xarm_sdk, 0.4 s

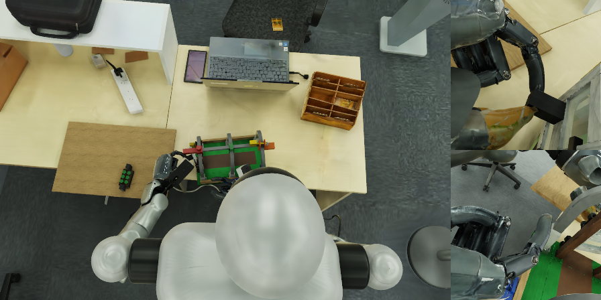R 258 96 125, 9 99 15, 79 2 -61, 57, tips 24 99 131, 18 161 138, 2 107 74, -19 110 78, -39 109 74. L 374 205 69, 36 -70 -61, -89 -45 0, 15, tips 55 -116 111, 56 -139 127, 28 -105 67, 7 -114 72, -12 -119 68. Camera -21 46 1323, 33 1 -94, 3 -100 0
right.set_servo_cartesian([258.2, 95.6, 124.7, -76.6, -51.2, -15.8])
right.set_gripper_position(525)
right.move_thumb(24.3, 99.1, 130.8)
right.move_index(18.4, 161.3, 137.6)
right.move_middle(2.0, 107.2, 74.1)
right.move_ring(-19.5, 110.1, 77.6)
right.move_little(-39.5, 108.7, 74.3)
left.set_servo_cartesian([374.2, 204.6, 68.7, 179.8, -52.1, -62.9])
left.set_gripper_position(134)
left.move_thumb(55.5, -116.3, 111.2)
left.move_index(55.7, -138.6, 127.3)
left.move_middle(28.3, -104.9, 67.4)
left.move_ring(7.2, -114.0, 71.8)
left.move_little(-12.5, -119.2, 67.9)

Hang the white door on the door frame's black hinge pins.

right.set_servo_cartesian([258.3, 95.5, 124.5, -76.6, -51.3, -15.8])
right.set_gripper_position(553)
right.move_thumb(24.5, 100.0, 130.5)
right.move_index(18.4, 161.1, 137.6)
left.set_servo_cartesian([374.9, 204.9, 58.9, 179.7, -52.2, -62.5])
left.set_gripper_position(0)
left.move_thumb(55.5, -116.1, 111.4)
